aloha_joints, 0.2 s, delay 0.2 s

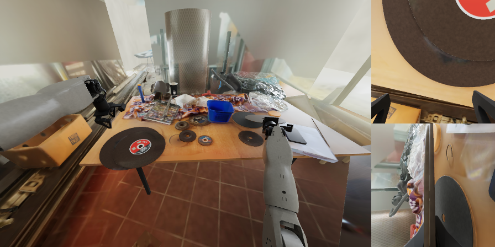R joints -26 -3 -16 88 -75 2 -41, 779 -465 90, 86 -44 -27, -31 -1 -95, 6. L joints 93 61 -90 -73 -1 22 83, 703 479 159, 17 3 -99, -97 -17 -17, 90. Torso joints -520. Base. Camera 154 58 532, 81 1 -58, 0 -100 -1
[1.624, 1.064, -1.568, -1.276, -0.015, 0.386, 1.452, 1.00, -0.460, -0.053, -0.287, 1.541, -1.308, 0.042, -0.713, 0.07, -0.520, 0.000, 0.000, 0.000]

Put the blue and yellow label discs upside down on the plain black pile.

[1.624, 1.064, -1.568, -1.276, -0.015, 0.386, 1.452, 0.99, -0.611, -0.053, -0.303, 1.334, -1.395, -0.008, -0.734, 0.00, -0.520, 0.000, 0.000, 0.000]
